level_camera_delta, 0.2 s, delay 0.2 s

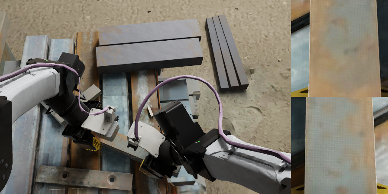R 9 722 252, -49 84 21, 39 0 92, 39. L -109 722 303, 50 84 -21, -39 0 -92, 39. Camera 735, 0 86 50, 100 0 0

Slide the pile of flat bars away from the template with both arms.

R497496524497490498494 L491497513498490501494
